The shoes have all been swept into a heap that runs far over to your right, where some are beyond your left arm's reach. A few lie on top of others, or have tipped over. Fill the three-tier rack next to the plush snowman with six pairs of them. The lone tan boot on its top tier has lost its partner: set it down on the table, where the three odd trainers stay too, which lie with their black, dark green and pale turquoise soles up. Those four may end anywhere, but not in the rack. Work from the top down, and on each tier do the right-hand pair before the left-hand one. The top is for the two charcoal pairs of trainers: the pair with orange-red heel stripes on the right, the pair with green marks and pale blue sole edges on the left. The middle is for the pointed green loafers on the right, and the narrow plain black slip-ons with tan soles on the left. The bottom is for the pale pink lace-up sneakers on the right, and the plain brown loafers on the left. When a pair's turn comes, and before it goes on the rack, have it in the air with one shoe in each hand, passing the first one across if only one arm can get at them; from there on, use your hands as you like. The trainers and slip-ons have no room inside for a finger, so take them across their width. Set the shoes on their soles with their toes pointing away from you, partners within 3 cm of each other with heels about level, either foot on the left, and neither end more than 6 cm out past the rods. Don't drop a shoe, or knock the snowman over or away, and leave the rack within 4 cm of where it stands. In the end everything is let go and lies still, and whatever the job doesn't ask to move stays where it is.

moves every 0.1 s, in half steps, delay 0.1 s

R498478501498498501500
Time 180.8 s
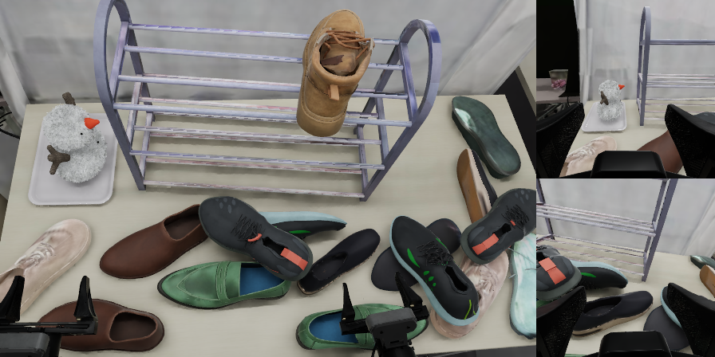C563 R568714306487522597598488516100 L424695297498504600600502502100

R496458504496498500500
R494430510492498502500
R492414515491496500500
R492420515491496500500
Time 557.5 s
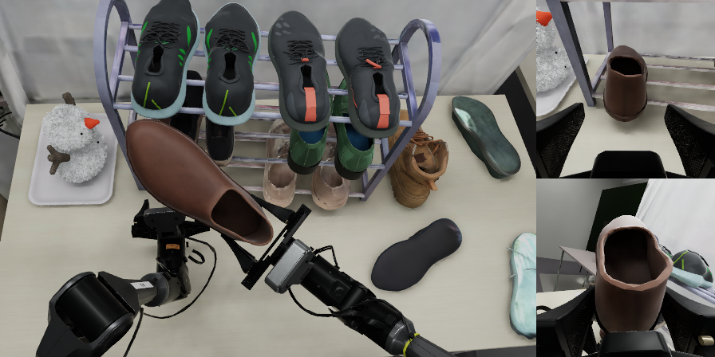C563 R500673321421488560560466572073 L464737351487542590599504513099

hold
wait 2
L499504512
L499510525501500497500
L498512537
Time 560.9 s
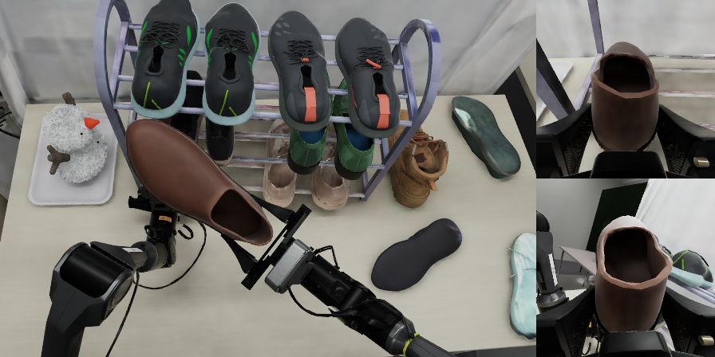C563 R500673321421488560560466572073 L461744370498542591600503501072

L508488498504512498490
L508488498502514499490
L508488498502514499490
L508488498504512498490
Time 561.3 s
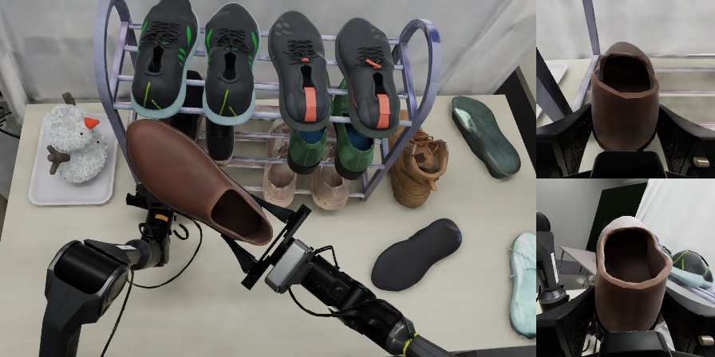C563 R500673321421488560560466572073 L460744371503542591600502495072

L510494497504510498490
L512500496504508498490
L509500495502506499490
L506498495
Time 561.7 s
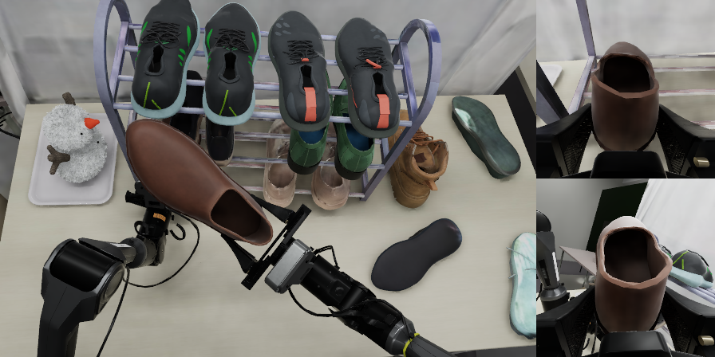C563 R500673321421488560560466572073 L461744371507541591600502491072

L506498495502502499527
L506498495502502499527
L506498495502502499521
L505498493
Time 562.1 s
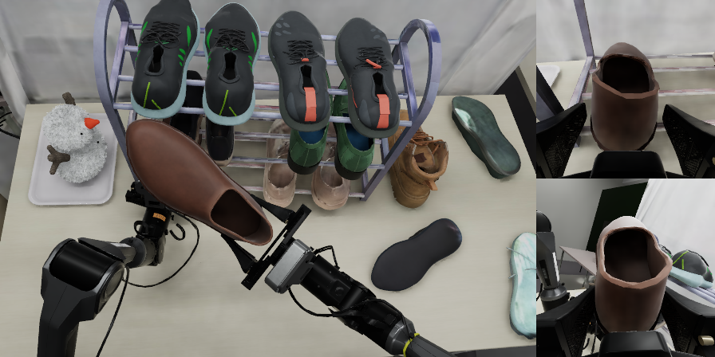C563 R500673321421488560560466572073 L461744371508541591600501490097

L504500494
L502502495
L498502496
L496494479
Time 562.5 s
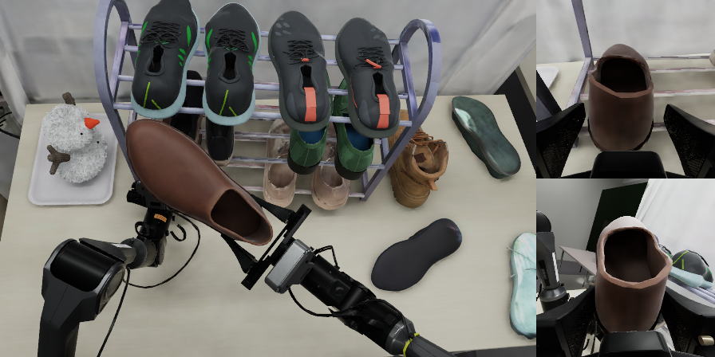C563 R500673321421488560560466572073 L462743371509540591599501490097

L495486464
L495474451
L496464453
L493466459
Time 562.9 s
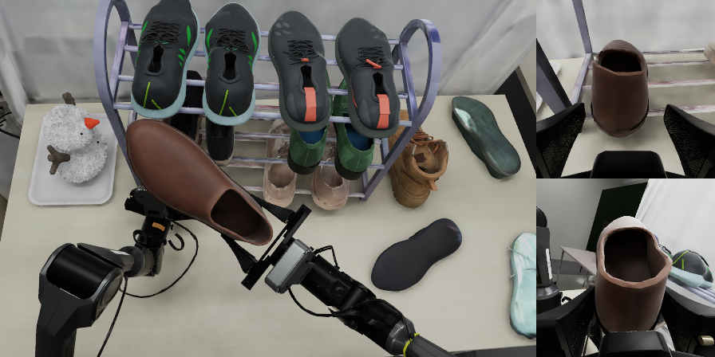C563 R500673321421488560560466572073 L462742363510541590599502488097

L493474472
L493478477
L494480479
L495480480
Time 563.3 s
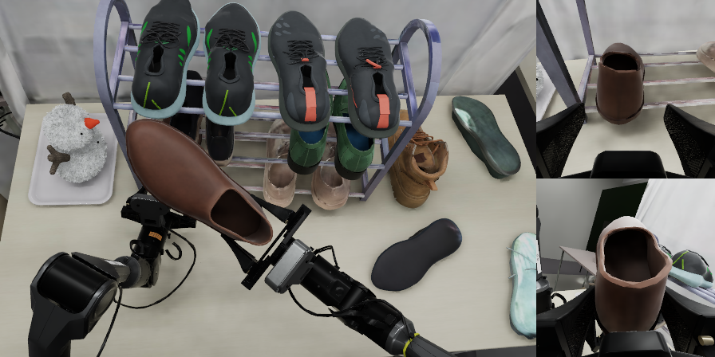C563 R500673321421488560560466572073 L461739358510541591599502488097

L495482485
L493482486
L493482486
L495484485
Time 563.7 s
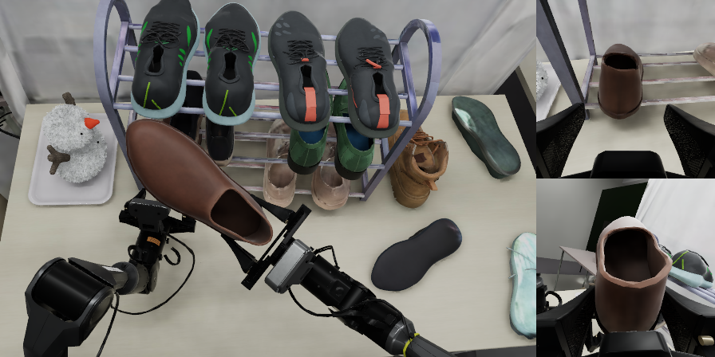C563 R500673321421488560560466572073 L461738355510541591599502488097

L495486491
L496488496
L496490500
L496490500
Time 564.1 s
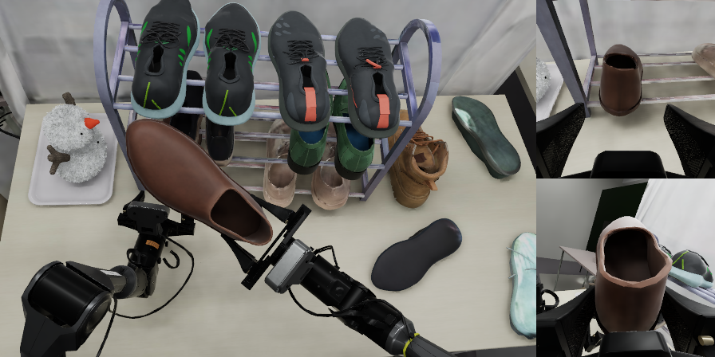C563 R500673321421488560560466572073 L461737354510541591599502488097

L496490500
L496490502
L498494501
hold
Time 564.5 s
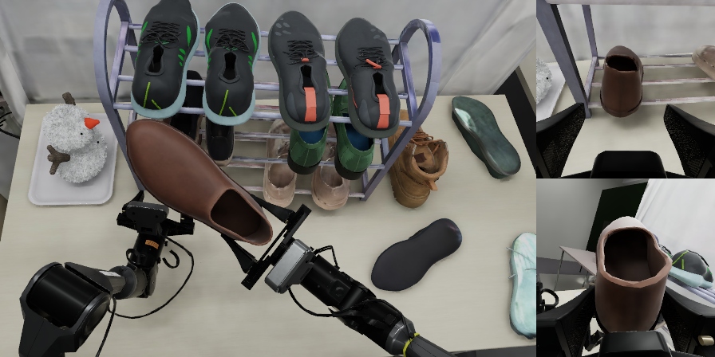C563 R500673321421488560560466572073 L461736354509540591599502489097

hold
hold
R500522500496500496490 L487504493498498501500
R501544502493502490490 L477510485495496503500
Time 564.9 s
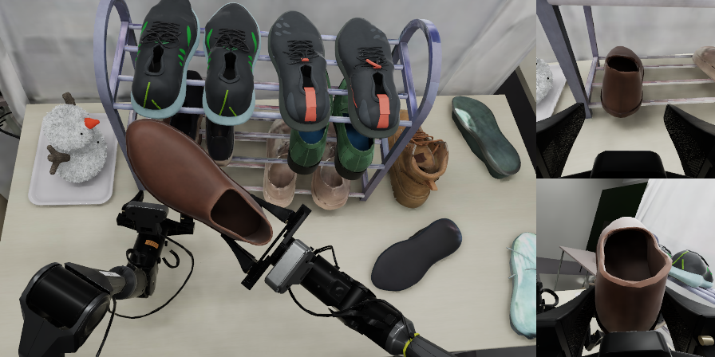C563 R500673321421488560560466572073 L460736354509540591599502490097

R502572499487502484490 L463516476491494505500
R505594497483504480490 L456522471489494505500
R507590496484504481490 L458522474491494505500
R509590495485504479490 L461520475491494505500
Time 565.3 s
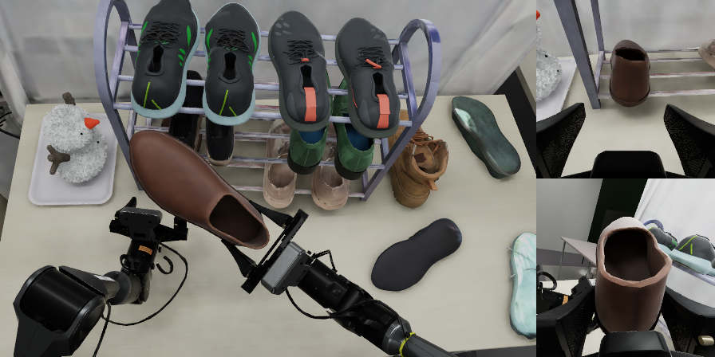C563 R500684321421498562558466574073 L455738349505545589600504492097

R512590494485504479490 L463518476491494505500
R513596491483504480490 L462516474491494505500
R517600489482504478490 L473512482495496503500
R520602490481504476490 L484508490
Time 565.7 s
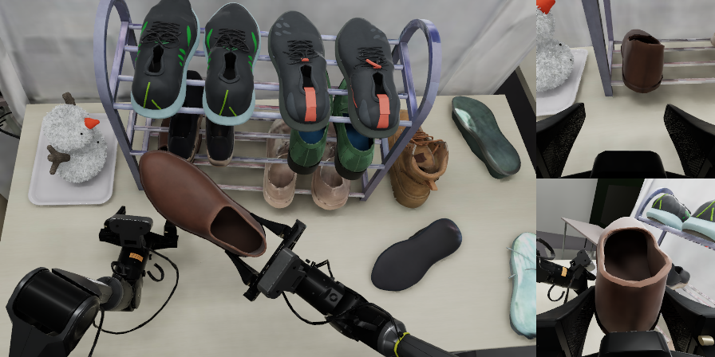C563 R502698320423512563556466575073 L450740345502548588600505495097

R520592490482504478490 L492504497
R523592493481508480490 L496502500
R527592495480510479490 L496502500
R523568497486508485490 L496502500
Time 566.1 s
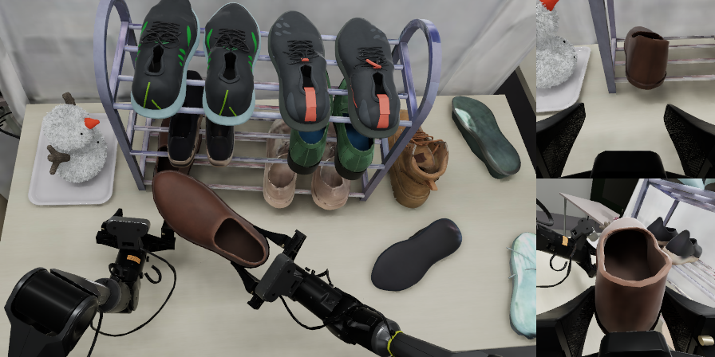C563 R506712320428527564556468577073 L449741345502548587600506495097

R523568506484512486490
R525572514482516487490
R526572529480524488490
R527566540479528490490
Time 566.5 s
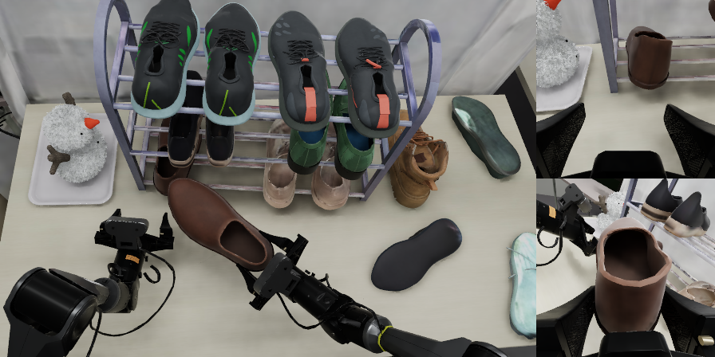C563 R509723322436539567560471575073 L448741345501549587600505496097

R517548552485530497490
R508530561489532501490
R499518570495532503490
R496510576498534505490
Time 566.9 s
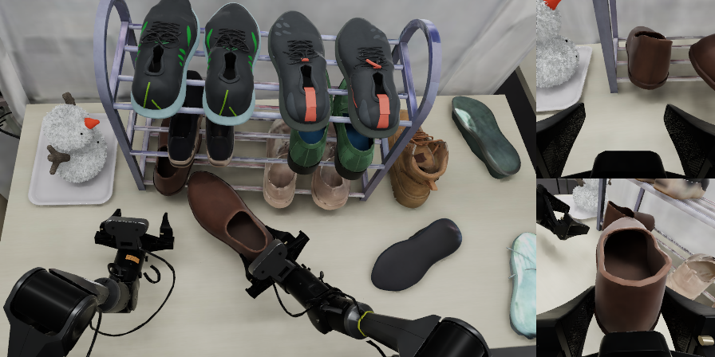C563 R511731331450547573572477565073 L449741345501549587600505496097

R490506581500534509490
R484504584502534508490
R480506584503536510490
R480506584505536509490
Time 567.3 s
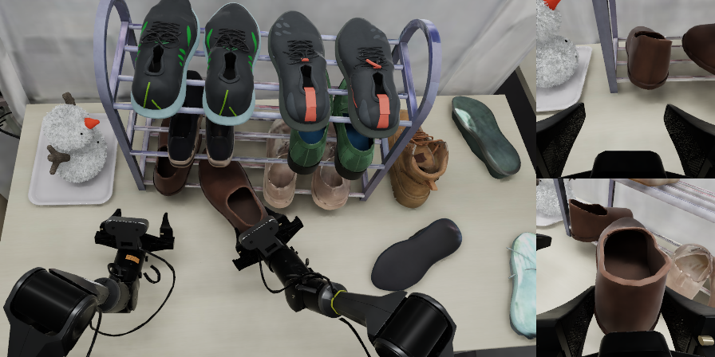C563 R508734346463546581585482549073 L449741345501549587600505496097

R480508580505534509490
R478508576505534509490
R476506568505532509490
R476506564505532509490
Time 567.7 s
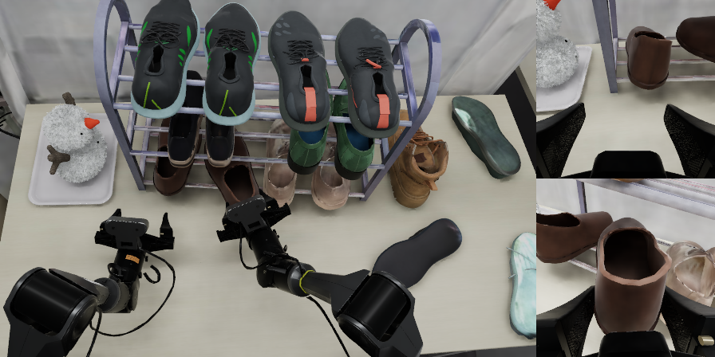C563 R504736359478543588595487530073 L449741345501549587600505496097

R475506557505530509490
R475508553503530510490
R476510546503528510490
R475512539502526508490
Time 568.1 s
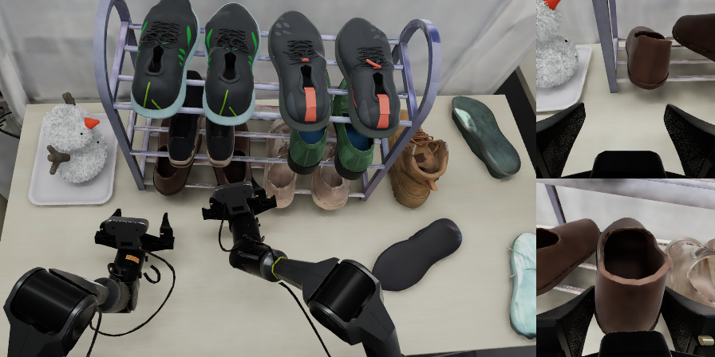C563 R499739369492541591599494512073 L449741345501549587600505496097

R479514529501520506490
R481514521500516504490
R488516513499510503490
R492514506
